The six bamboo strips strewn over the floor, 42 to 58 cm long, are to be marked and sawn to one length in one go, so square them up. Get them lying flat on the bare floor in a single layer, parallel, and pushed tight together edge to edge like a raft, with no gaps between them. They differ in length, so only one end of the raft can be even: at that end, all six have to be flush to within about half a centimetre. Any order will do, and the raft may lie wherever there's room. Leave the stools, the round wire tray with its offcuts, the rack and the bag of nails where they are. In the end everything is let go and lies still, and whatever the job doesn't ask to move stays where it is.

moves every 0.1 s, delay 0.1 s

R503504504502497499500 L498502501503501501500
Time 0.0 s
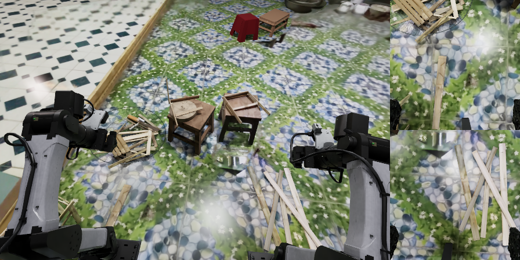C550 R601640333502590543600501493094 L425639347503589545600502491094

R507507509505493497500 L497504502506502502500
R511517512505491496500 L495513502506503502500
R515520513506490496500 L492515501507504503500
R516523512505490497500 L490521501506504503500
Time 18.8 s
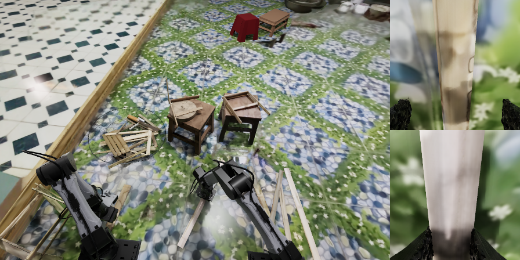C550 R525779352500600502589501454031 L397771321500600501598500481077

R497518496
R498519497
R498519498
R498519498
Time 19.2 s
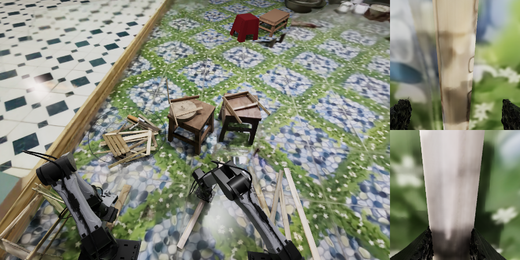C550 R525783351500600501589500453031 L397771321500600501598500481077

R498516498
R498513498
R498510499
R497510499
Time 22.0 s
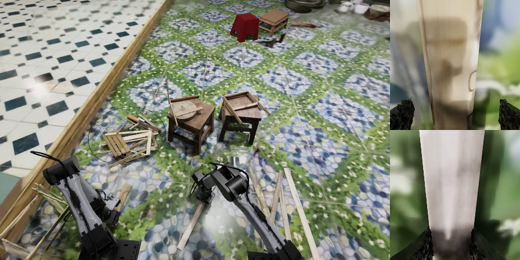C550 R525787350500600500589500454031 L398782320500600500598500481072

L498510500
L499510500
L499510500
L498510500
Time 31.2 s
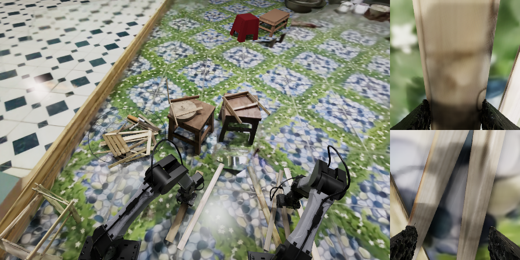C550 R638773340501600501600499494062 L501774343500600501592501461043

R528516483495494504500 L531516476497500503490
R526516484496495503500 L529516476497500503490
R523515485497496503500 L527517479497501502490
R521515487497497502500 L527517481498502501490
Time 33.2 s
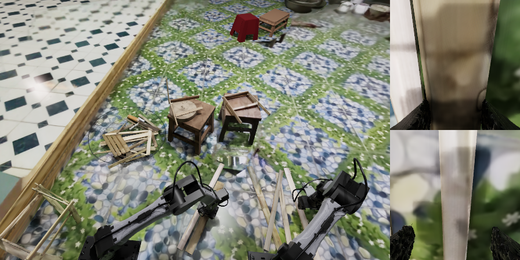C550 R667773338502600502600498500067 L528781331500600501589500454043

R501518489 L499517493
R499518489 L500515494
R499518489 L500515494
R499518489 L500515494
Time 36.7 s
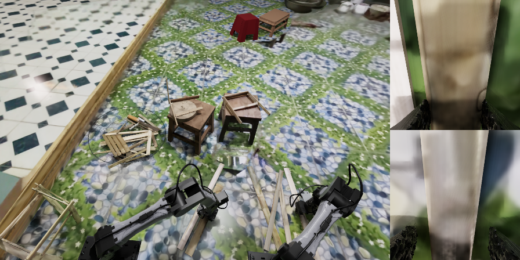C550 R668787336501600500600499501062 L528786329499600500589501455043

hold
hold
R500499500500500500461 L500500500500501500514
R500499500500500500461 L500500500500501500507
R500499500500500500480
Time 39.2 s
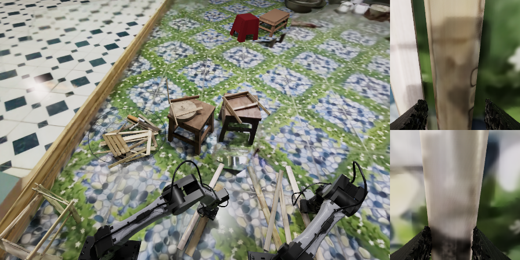C550 R668779336502600501600498501035 L529778329501600500589499455050

R496503496 L495502497
R496504496 L494504497
R497504497 L496503498
R498503498 L497503499
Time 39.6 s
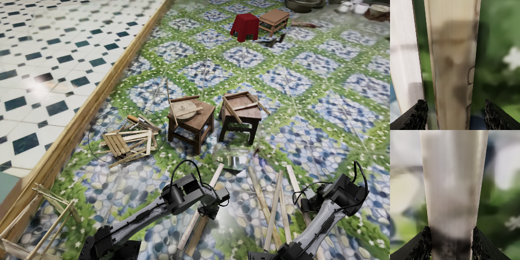C550 R668777336501600501600499501035 L529777329501600500589499455050

R498503499 L498503499
R499503499 L498502500
R500503500 L499502500
R500503500 L499502500
R500503500 L499502500
R500502500 L499502500
R500502500 L499502500
R500502500 L499502500
R500502500 L499502500
R500502500 L499502500
R500502500 L499502500
R500502500 L499502500
R495499508501504499490 L500499503501509499500
R490495516502507498490 L500496506502517498500
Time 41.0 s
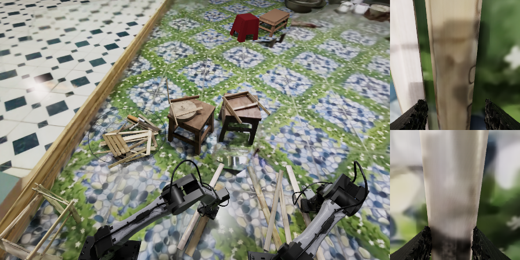C550 R668778336501600501600499501035 L528777329501600500589499454050

R480494524502510498490 L497495509502524498505
R472492529503510498490 L497493512503527497505
R465491534503509498490 L498489516504529495507
R465488535503509498490 L498486520504530494500
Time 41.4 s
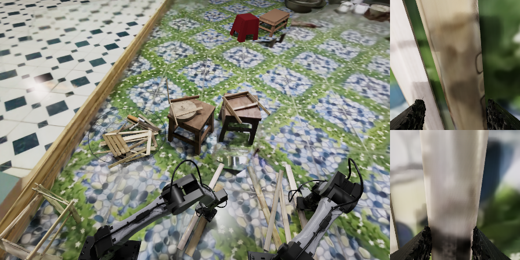C550 R659779340500600499600500494035 L524779327498600498575501434056

R468485535504510497490 L499483523505531494506
R469484535505511497490 L502481525505531493500
R468483535505510497490 L501481523505532493506
R468483536506510496490 L498483522505532494500
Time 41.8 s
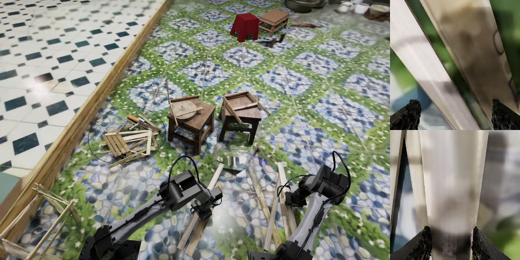C550 R648780345499600497599501488035 L519778330498600498557500418062

R467482535506510496490 L496484521505532494506
R465482534506510497490 L495485521505532494500
R465482532506510497490 L495484522505532494506
R464483531507510497490 L496484523505532494500
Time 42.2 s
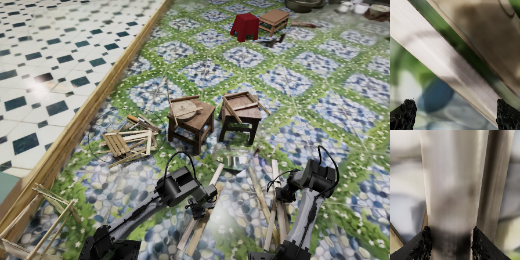C550 R635780351499600497598500482035 L512778332497600498531499405069

R462483529507510497490 L496484523505532494506
R462483528507510498490 L496485522505532494500
R461483528507510498490 L495486520504530495506
R460483527507510498490 L495486519504528495500
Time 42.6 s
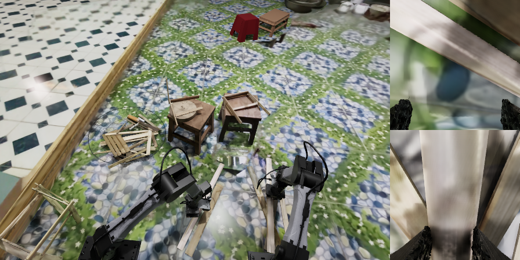C550 R621780355500600497597500476035 L505777335497600499499499400077

R459483524507510499490 L496486518504525495505
R457483522507510499490 L496487518503522495500
R457483519507510499490 L497487517503519495500
R456483518507510499490 L498488516503517495500
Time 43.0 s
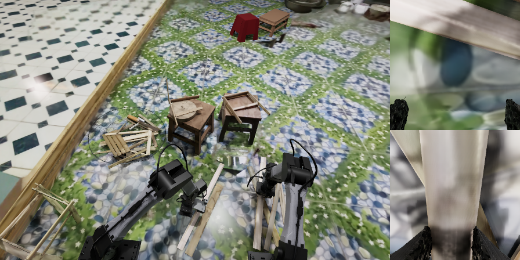C550 R609780357500600497596499471035 L501777336497600499480498402082

R455484516507510500490 L499488515503515495500
R455484514507510500490 L501488515503513495500
R455484511507510500490 L502487515503512495505
R454484509507510501490 L502487515503512495505
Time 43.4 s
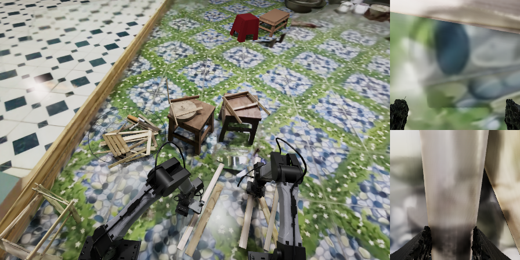C550 R593780356501600497594498465035 L496777337497600498466497406084

R454485508507510501490 L502487515503513495505
R454487506507510501490 L502488515503513495500
R454488503507510502490 L502488515503511495500
R453489500507509502490 L502488514503509495500
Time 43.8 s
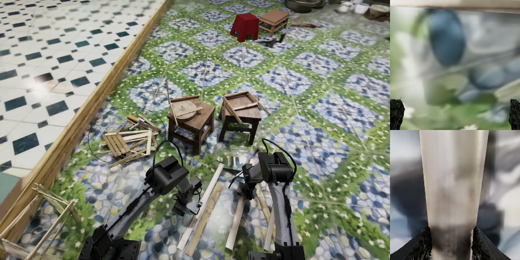C550 R580780353501600497591498460035 L494777338497600498456496410089

R453490498506509502490 L503489512503504496500
R454490499506509502490 L503489511503501496500
R456490498506509502490 L505489511503499496500
R459491495506508503490 L507489511503499496500
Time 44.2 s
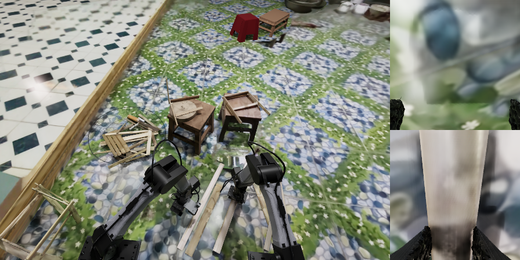C550 R569781349502600497590498456035 L492777338496600498454496412089

R463491493505505502490 L508489513503500495500
R465490493504503502490 L509489513503500495500
R467490496504501503490 L509489512503500495500
R470490496504501503490 L509489512503500495500
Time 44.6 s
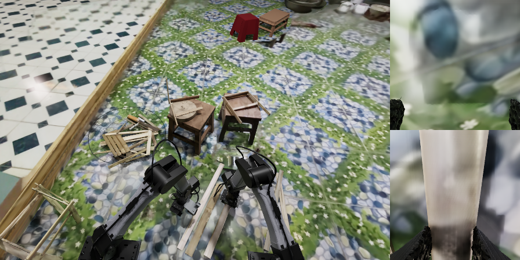C550 R559782343502600497589497455035 L492776339496600498454496411089

R474490497504501503490 L508490511503500496500
R476490497503502502490 L505494507502500497500
R478491500504502502490 L502498501
R480493502504503503490 L500501498
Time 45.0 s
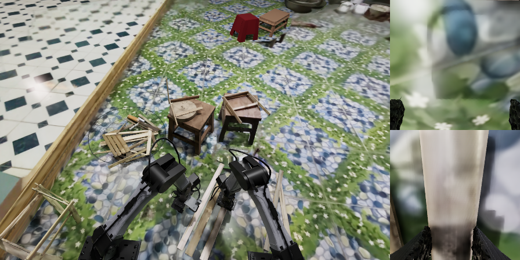C550 R553782340502600497589496455035 L494774342500600501454501411089

R483495503504503503490 L500501497
R485497502503502503490
R487500501502502502490
R488503501502501502490
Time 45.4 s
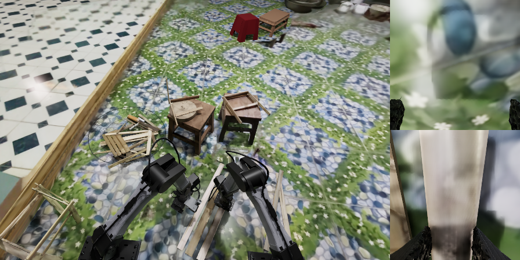C550 R551782340502600498589498454035 L494774342500600501454501411089

R489505501502501502490
R490508501
R492510500
R493511499
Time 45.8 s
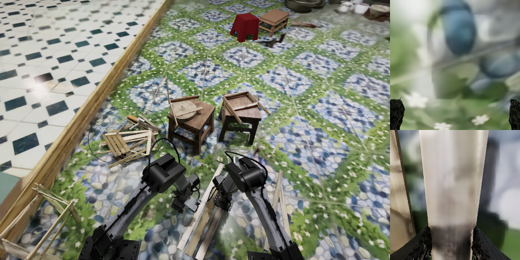C550 R550784340501600499589498454035 L494774342500600501454501411089

R492507499
R492504500
R492502501
R492502501
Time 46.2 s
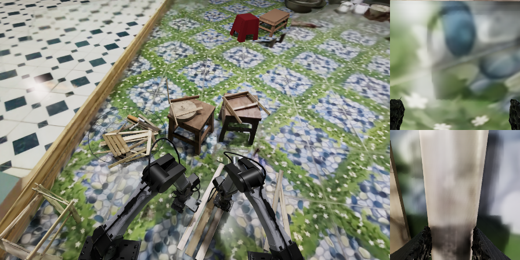C550 R550785340502600499589498454035 L494774342500600501454501411089

R492502500
R492502500
R493502499
R496501499
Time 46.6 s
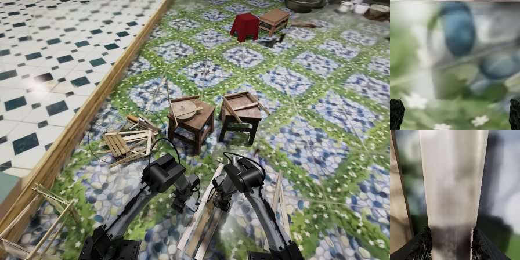C550 R549785340501600500589499454035 L494774342500600501454501411089

hold
hold
hold
hold
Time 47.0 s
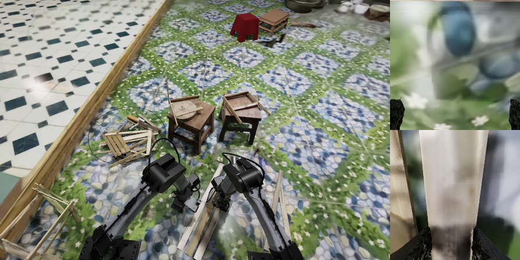C550 R548785341500600501588500453035 L494774342500600501454501411089

hold
R501500499500500500514
R501500499500500500507
hold
hold
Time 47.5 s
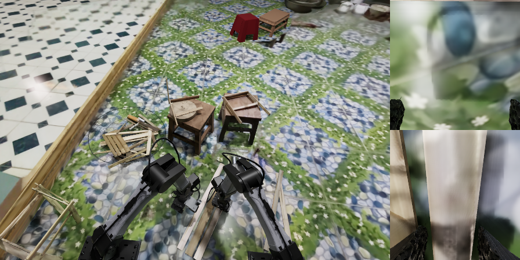C550 R548785341500600501588500453042 L494774342500600501454501411089

R501497499
R500494500
R499489502
R498482505
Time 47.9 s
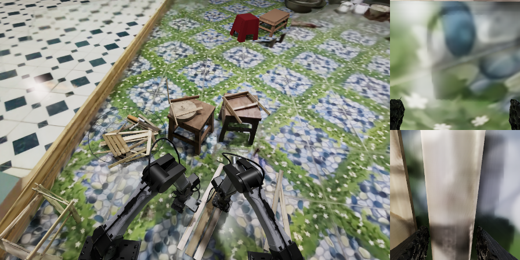C550 R548785340500600501588500453042 L494774342500600501454501411089

R497476506501500501500
R496469507
R503467512503497501500
R511470515504495501500
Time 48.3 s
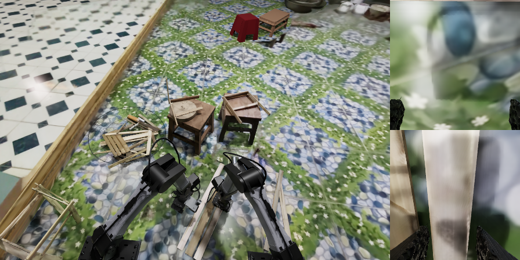C550 R548782340500600501588501453042 L494774342500600501454501411089

R526479513503493500500
R537487512502493500500
R543491513502493500500
R542491515503493500500
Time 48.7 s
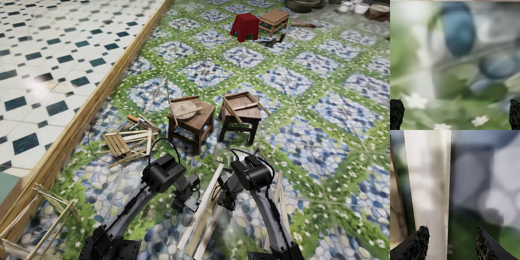C550 R559779340501600500590499456042 L494774342500600501454501411089

R540490516504493500505
R540489515504493500505
R541489515503493500505
R543488516503494500500
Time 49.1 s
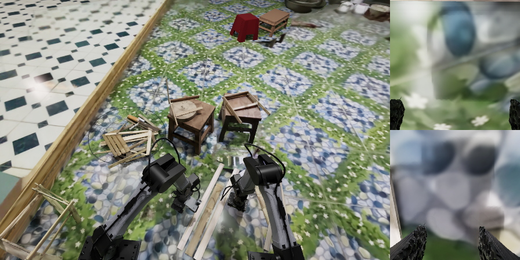C550 R572780339501600498591498458047 L494774342500600501454501411089

R543488516503494500500
R543488513503494500500
R543488512502494500500
R543488511502494500500
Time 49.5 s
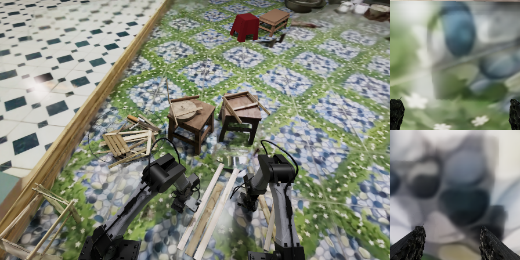C550 R586780339501600497591498459048 L494774342500600501454501411089

R543488512502494500500
R544488512501494500500
R543487513501495500505
R543488512500495500506
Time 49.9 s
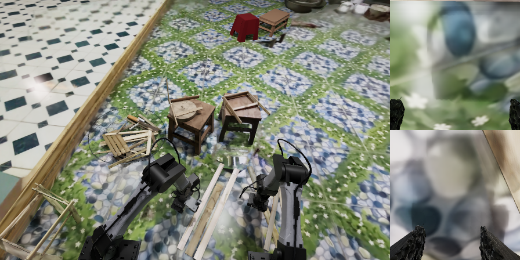C550 R598780340500600497591499460049 L494774342500600501454501411089

R540489509500496500500
R538489508499497500500
R534490506
R531491506499498500500
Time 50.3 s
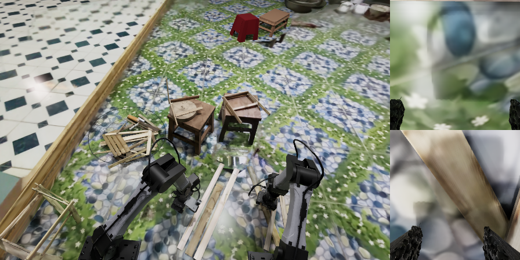C550 R612778342500600499591499459054 L494774342500600501454501411089

R527493504
R525494502499499500500
R522495501
R520496500
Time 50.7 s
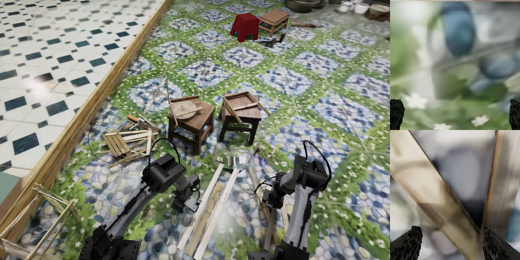C550 R619777344501600500591500458054 L494774342500600501454501411089

R518497500498499500500
R516498499
R514499497
R513500496498499501500
